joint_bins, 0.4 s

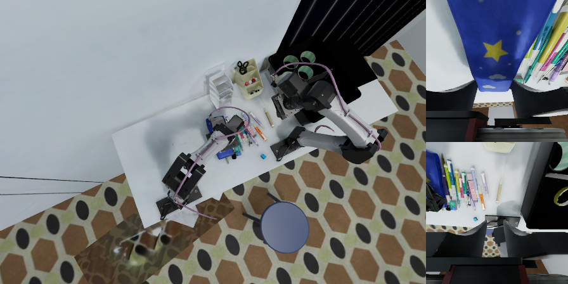R joints 24 54 66 -82 7 18, 134 -260 194, 34 1 -94, 8 -100 1, 40. L joints -65 104 69 -50 -6 -59, 126 13 29, 13 -3 -99, -9 -100 1, 77. Camera -23 149 1023, 20 -10 -98, -44 -90 1

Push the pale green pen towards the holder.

78 151 163 127 115 88 119 114 162 176 111 127 106 110
